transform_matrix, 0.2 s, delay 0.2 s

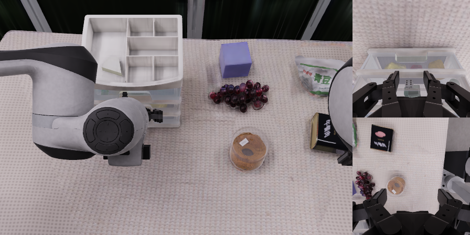R 331 -248 306, 0 2 -100, -100 1 0, 85. L 473 115 88, 53 1 -85, -2 100 0, 42. Camera 93 11 818, 45 1 -89, 2 -100 0
right matrix: -0.009 -1.000 0.004 0.331 -1.000 0.009 0.017 -0.248 -0.017 -0.004 -1.000 0.306; gripper: 0.085
left matrix: -0.848 -0.017 0.530 0.473 -0.017 1.000 0.005 0.115 -0.530 -0.004 -0.848 0.088; gripper: 0.042

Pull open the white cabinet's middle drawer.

left matrix: -0.846 -0.021 0.533 0.474 -0.019 1.000 0.010 0.117 -0.533 -0.001 -0.846 0.087; gripper: 0.085
